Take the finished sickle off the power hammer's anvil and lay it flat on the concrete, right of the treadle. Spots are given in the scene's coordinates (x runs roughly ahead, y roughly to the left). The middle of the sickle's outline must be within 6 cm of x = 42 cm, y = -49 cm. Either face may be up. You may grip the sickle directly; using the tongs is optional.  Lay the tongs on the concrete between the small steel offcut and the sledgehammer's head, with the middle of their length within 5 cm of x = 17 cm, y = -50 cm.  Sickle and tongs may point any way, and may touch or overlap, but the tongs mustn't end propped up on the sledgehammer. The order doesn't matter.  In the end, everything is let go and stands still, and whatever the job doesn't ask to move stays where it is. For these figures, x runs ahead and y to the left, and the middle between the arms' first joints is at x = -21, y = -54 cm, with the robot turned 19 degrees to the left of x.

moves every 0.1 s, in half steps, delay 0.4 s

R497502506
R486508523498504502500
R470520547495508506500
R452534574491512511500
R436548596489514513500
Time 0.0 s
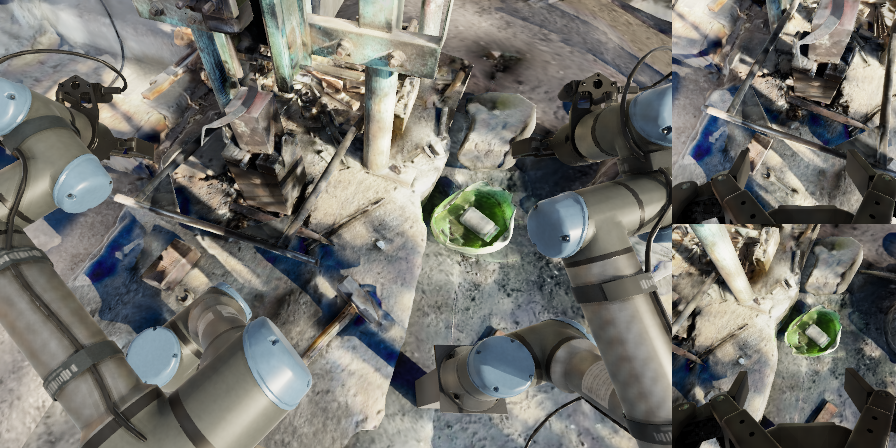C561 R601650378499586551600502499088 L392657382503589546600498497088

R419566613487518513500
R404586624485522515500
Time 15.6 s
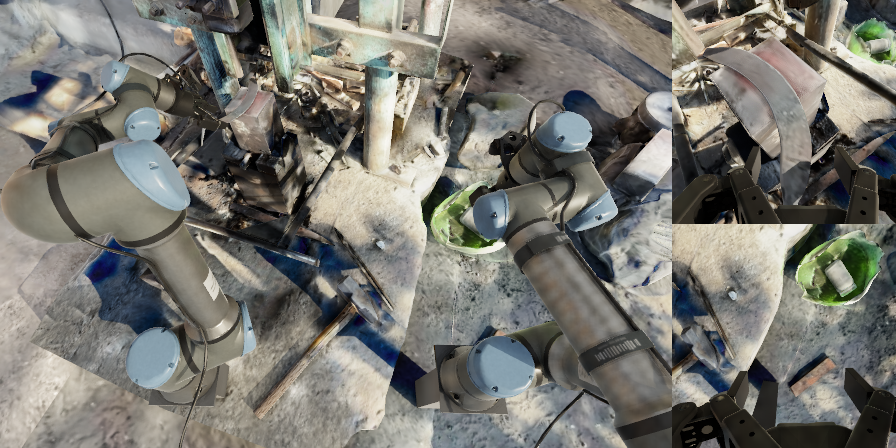C561 R595697375498599513599500517088 L415709460555576534553500415070

L506506502500500500460
L500500500500500500460
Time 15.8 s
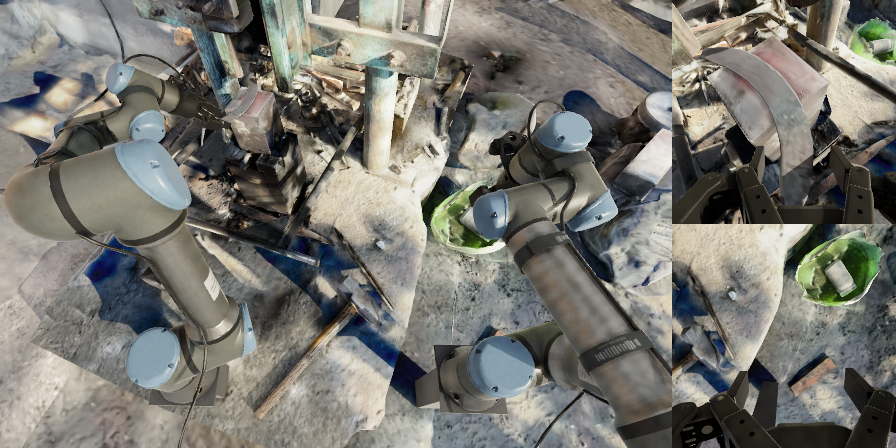C561 R595697375498599513599500517088 L417710460554576534553500415063

L502500500500500500462
L500500500500500500470
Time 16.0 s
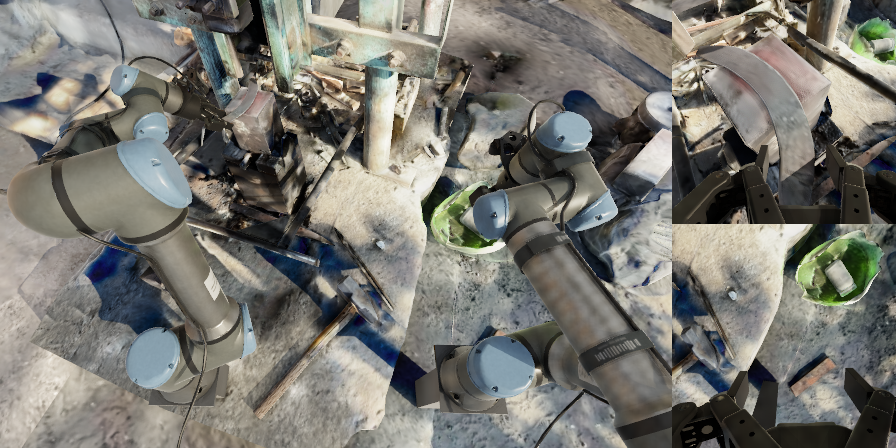C561 R595697375498599513599500517088 L418712461555576534553500415055

L500500500500500500470
L500500498500500500470
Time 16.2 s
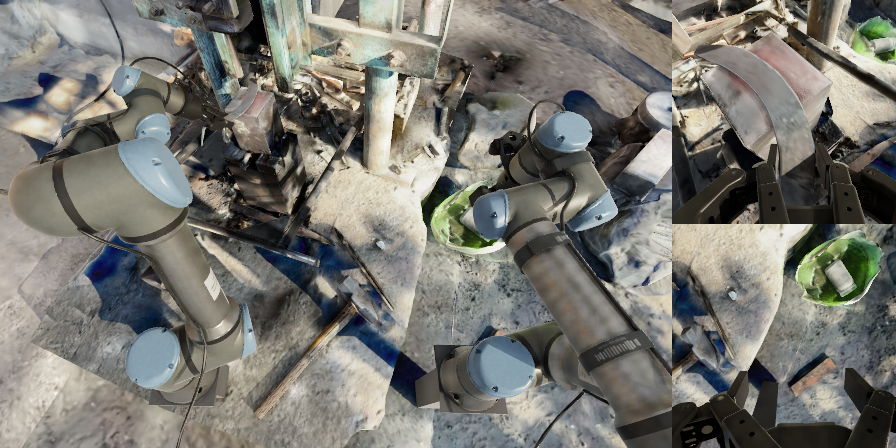C561 R595697375498599513599500517088 L418713461555576534553500415034

hold
hold
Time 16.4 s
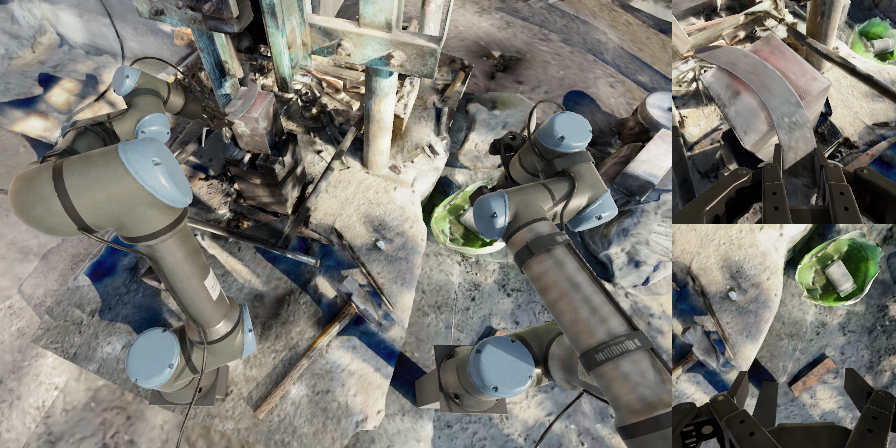C561 R595697375498599513599500517088 L419713461555576534553500415030

hold
hold
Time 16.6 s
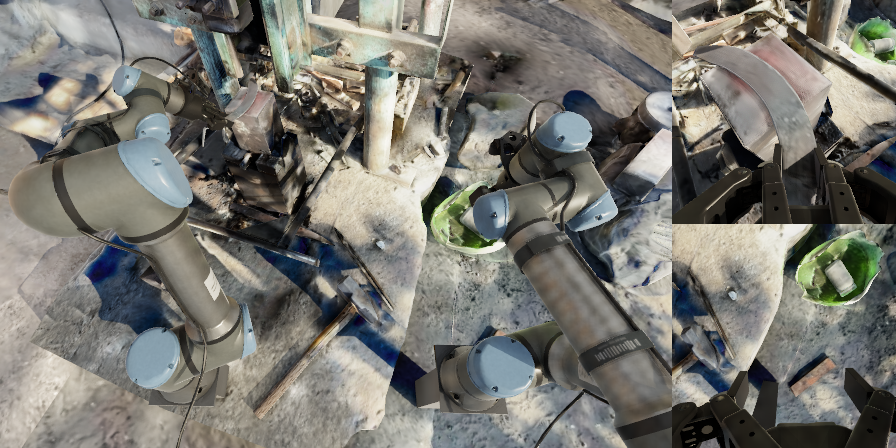C561 R595697375498599513599500517088 L419713461555576534553500415030

L498492496
L497482492
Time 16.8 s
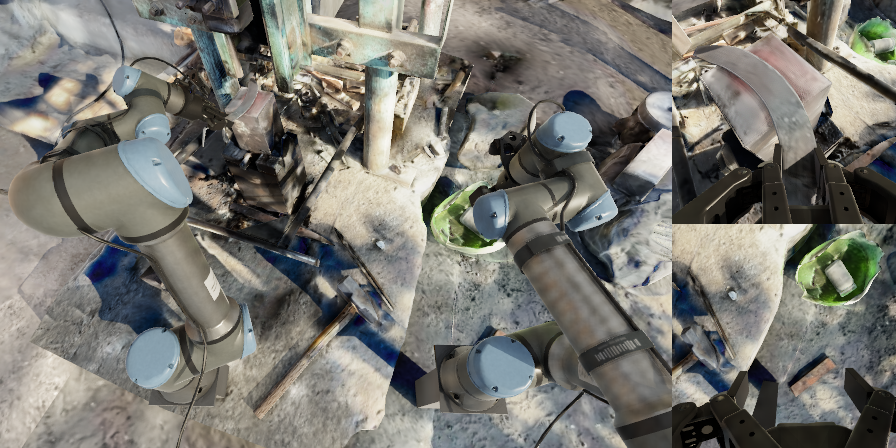C561 R595697375498599513599500517088 L419713461555576534553500415030

L495480482
L494482476
L492490473
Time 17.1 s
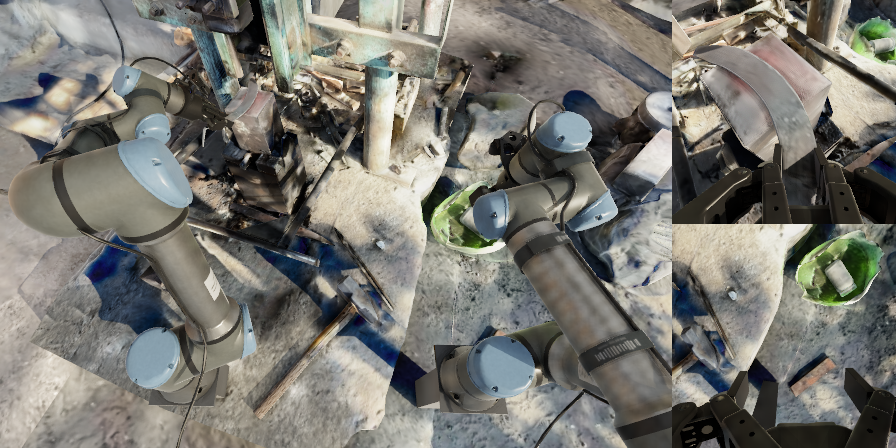C561 R595697375498599513599500517088 L419713461555576534553500415030

L494492474
L494494472
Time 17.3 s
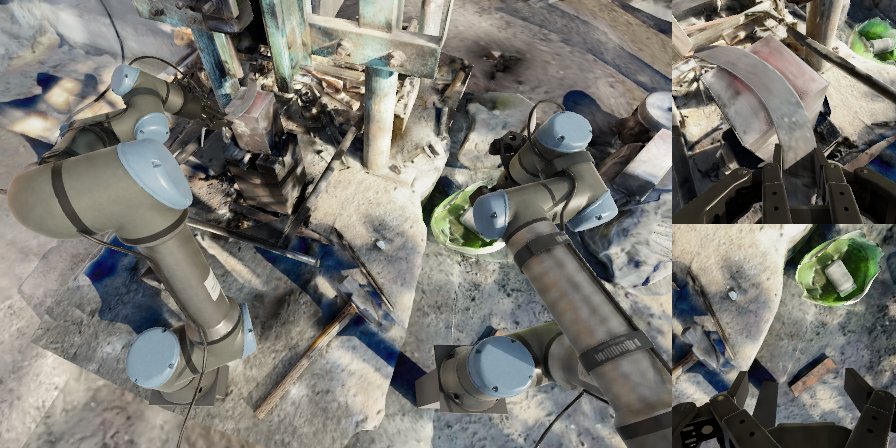C561 R595697375498599513599500517088 L418711460554577534553500415030

L494492472
L492492473
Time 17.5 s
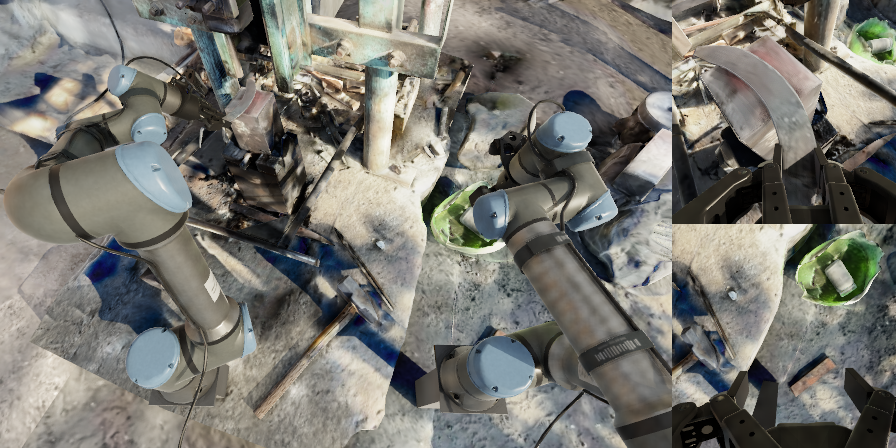C561 R595697375498599513599500517088 L418710458554577534553500415030

L492492473
L496492470
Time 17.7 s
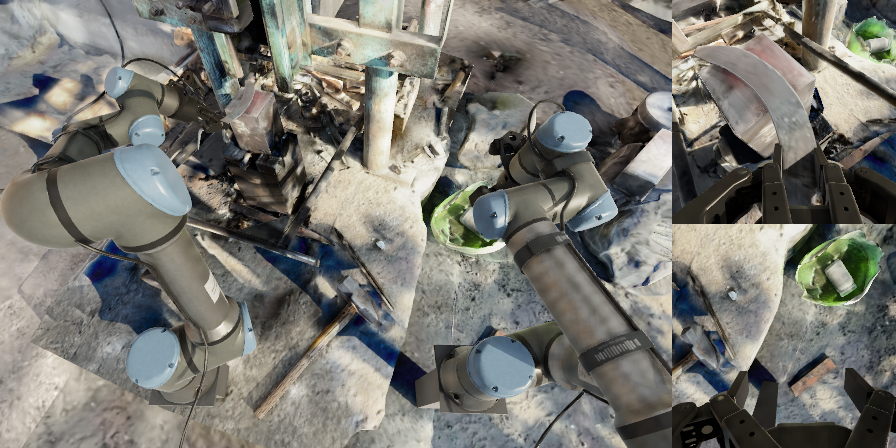C561 R595697375498599513599500517088 L417710455554577534553500415030

L500488470500498500490
L502488472
